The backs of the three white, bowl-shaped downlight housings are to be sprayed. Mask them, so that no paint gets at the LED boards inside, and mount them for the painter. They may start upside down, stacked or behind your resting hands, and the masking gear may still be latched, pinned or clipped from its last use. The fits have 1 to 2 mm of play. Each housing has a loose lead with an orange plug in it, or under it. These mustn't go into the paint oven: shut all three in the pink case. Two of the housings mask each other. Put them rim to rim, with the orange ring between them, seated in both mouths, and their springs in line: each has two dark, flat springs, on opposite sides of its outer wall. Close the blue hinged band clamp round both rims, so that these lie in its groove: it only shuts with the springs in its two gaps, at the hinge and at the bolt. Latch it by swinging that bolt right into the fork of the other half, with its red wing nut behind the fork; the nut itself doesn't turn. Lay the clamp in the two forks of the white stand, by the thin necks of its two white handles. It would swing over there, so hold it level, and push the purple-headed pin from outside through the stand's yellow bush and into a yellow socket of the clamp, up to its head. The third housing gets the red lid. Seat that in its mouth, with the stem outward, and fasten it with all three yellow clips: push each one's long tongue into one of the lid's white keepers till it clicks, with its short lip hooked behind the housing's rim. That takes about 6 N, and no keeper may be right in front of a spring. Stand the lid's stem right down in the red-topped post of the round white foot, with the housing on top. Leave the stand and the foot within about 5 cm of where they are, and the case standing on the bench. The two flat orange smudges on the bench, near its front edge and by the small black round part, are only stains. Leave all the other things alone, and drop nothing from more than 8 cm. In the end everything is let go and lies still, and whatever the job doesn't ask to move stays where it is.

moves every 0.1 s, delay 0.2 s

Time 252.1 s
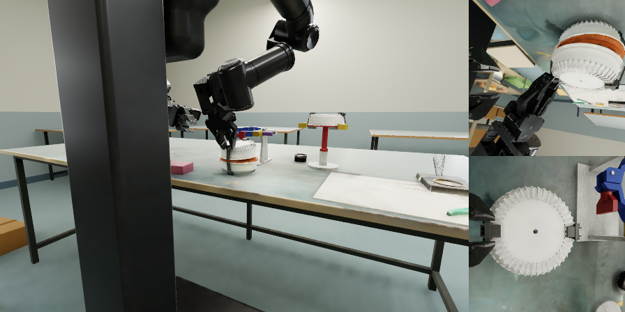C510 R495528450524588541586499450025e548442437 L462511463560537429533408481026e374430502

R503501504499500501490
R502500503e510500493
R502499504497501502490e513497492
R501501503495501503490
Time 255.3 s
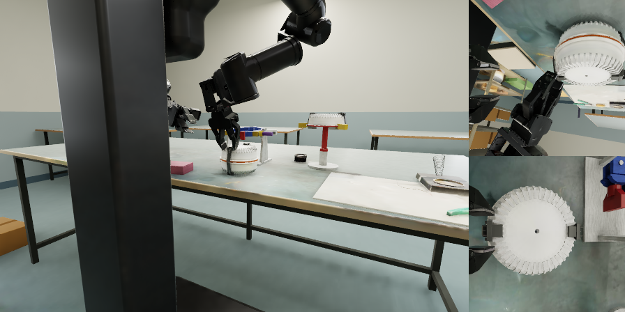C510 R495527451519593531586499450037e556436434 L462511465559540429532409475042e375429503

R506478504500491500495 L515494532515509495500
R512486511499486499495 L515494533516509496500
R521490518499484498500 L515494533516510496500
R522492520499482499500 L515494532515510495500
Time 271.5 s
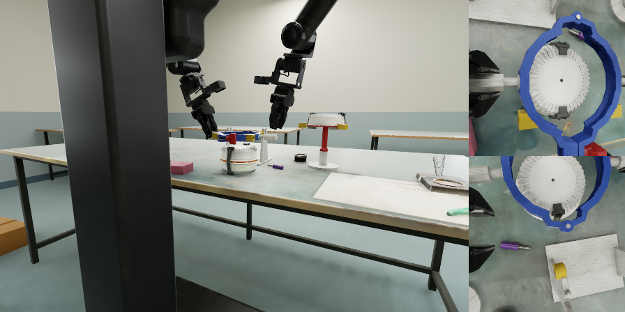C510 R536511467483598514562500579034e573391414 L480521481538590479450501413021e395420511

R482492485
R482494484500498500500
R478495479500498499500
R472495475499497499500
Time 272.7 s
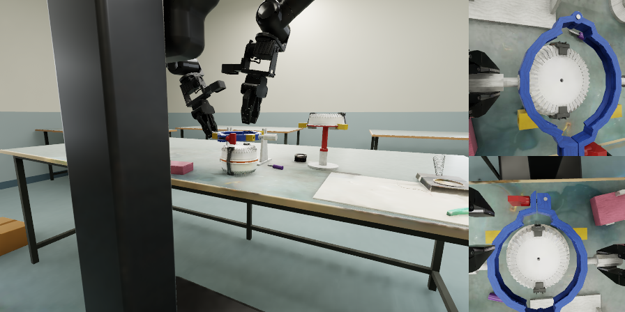C510 R511507444485598511553499584034e570390417 L480521481538590479450501413021e395420511

R485502486499498500500
R488502489
R491502492e499508504
R492501493500499501500e500507503
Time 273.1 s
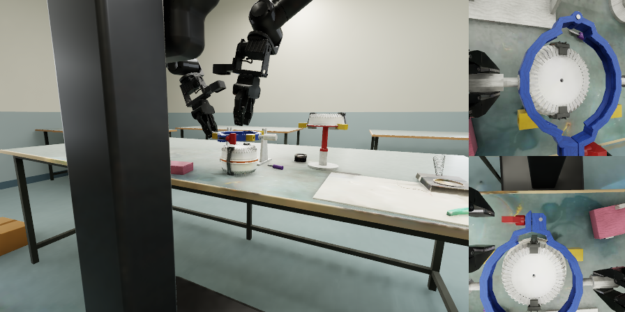C510 R505508438485598510551499586034e569392421 L480521481538590479450501413021e395420511

R493501494
R495501495
R495501495499499500500
R495501495
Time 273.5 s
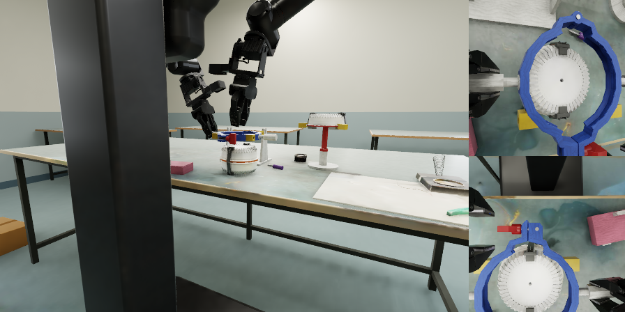C510 R502509436485598510551500586034e568394423 L480521481538590479450501413021e395420511

R495501496
R496501496
R497500497
hold
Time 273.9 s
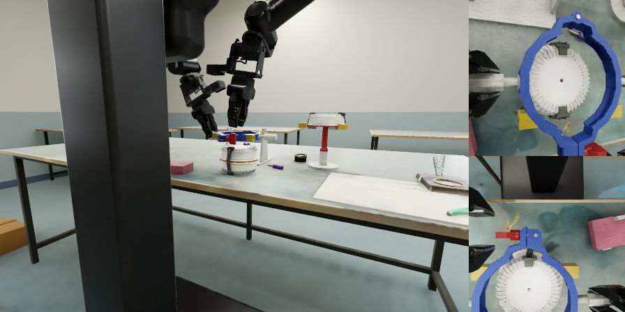C510 R501509435485598509550500587034e568395424 L480521481538590479450501413021e395420511

hold
hold
R499504500
R500509500
R500517501
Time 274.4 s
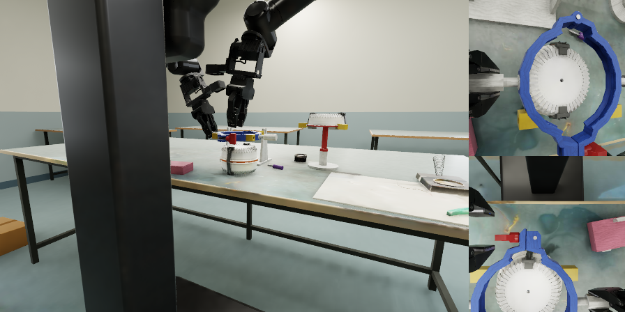C510 R500510435484598509550500587035e567397425 L480521481538590479450501413021e395420511

R500523500
R499521496
R497517493500500500500
R493509490
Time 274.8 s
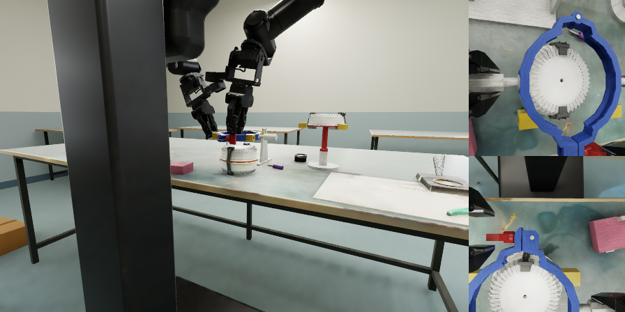C510 R499517434484598509550500587035e566402428 L480521481538590479450501413021e395420511

R490504488
R487501487
R485500489
R484500491
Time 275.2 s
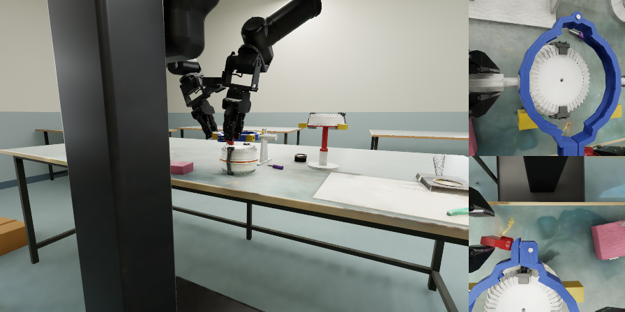C510 R496519431485598510550499587035e565406430 L480521481538590479450501413021e395420511

R483500492
R483500495
R483500497
R489500500
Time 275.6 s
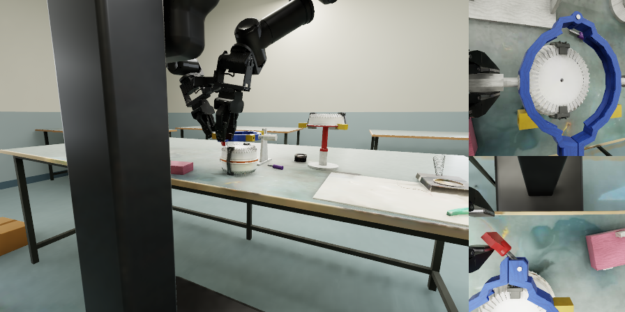C510 R490519428485598509550500587035e562409434 L480521481538590479450501413021e395420511

R495500501
R500498501e503504497
R501497501e505502495
R500486501
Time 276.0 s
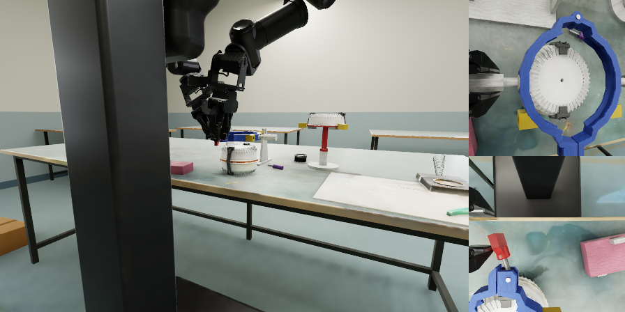C510 R487519428484598509549500587035e560410436 L480521481538590479450501413021e395420511

R500476500
R500475503
R500480504
R500489503
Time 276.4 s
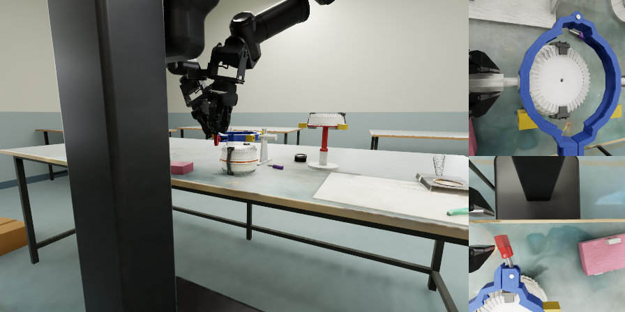C510 R487512427484598508550501587035e561407434 L480521481538590479450501413021e395420511

R501496502
hold
hold
hold
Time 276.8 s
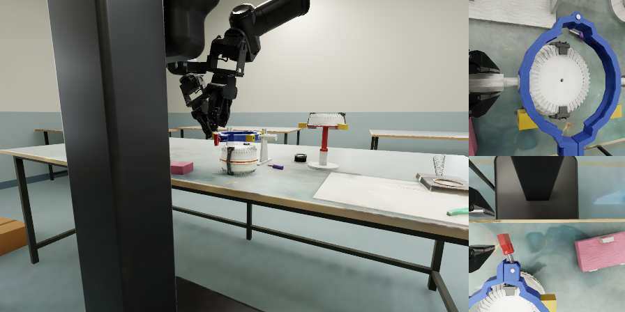C510 R487509428484598509550500587035e563403432 L480521481538590479450501413021e395420511

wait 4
R507498504501500501509
R513496507501500502509
R523495511502501503507
R530494515503501504500
R532494515503501503500
R532496515503501503500
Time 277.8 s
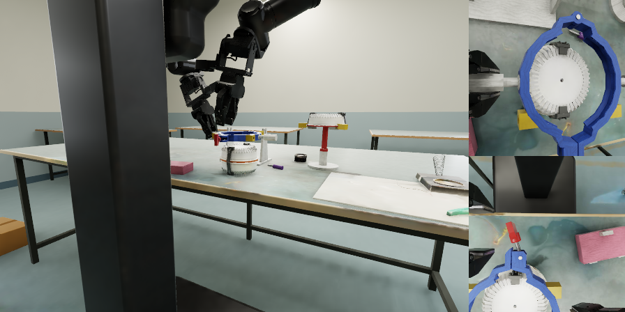C510 R497507433479597512549500587043e571399420 L480521481538590479450501413021e395420511

R532498515502501504500
R535499516502502504500
R524499512502502502500
R523502511502502502500
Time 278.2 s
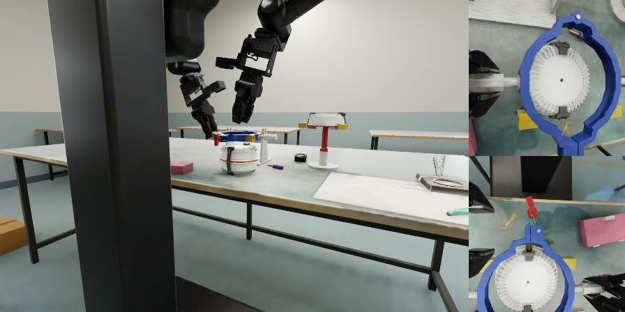C510 R509506438474595515549500587043e578397403 L480521481538590479450501413021e395420511

R527505514502500504500
R534507517503501504500
R523504510502502503500e504507475
R519505508501502502500e503508481
